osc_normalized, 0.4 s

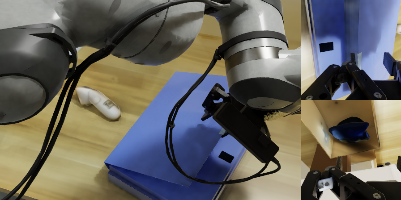R 347 -361 376, 45 2 -89, -1 100 1, 87. L 438 69 165, -2 47 -88, -2 88 47, 49. Camera -78 -110 954, 50 33 -80, 55 -83 0

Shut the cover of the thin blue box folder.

[0.000, 0.000, 0.000, 0.000, 0.000, 0.000, -0.99, 0.000, -0.144, -0.258, 0.013, -0.005, 0.004, -0.14]
